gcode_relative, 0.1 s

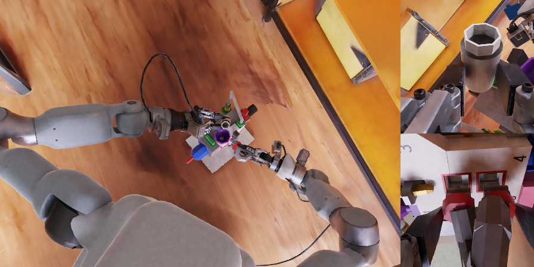R 375 -22 216, -4 100 -1, 0 -1 -100, 64. L 392 53 392, 49 -79 -37, -78 -21 -58, 24. Camera 122 3 1427, 19 10 -98, 46 -89 0

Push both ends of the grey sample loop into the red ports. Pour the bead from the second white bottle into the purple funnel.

T1 G91 G1 X0.0 Y-0.7 Z-0.1 A0.0 B0.0 C0.0 S23.0
T2 G91 G1 X0.0 Y0.0 Z0.0 A0.0 B0.0 C0.0 S0.0
